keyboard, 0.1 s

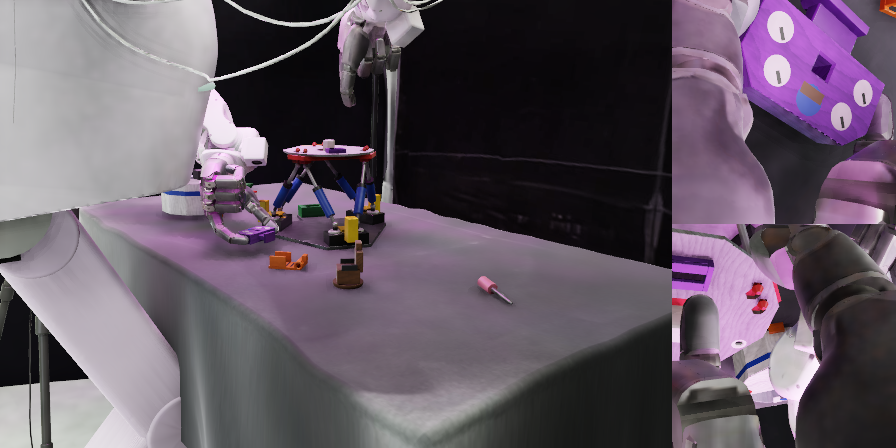R 25 15 983, -6 100 3, -16 2 -99, 28, tips -50 -79 196, -47 -113 195, -27 -78 95, -8 -80 90, 11 -87 79. L -128 227 980, 77 41 -49, -53 -1 -85, 63, tips -58 59 196, -59 138 197, -30 81 94, -8 84 90, 10 90 79. Camera 267, 0 22 98, 100 0 0

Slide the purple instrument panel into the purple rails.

R> z3 L> a2 r4 w4 x43
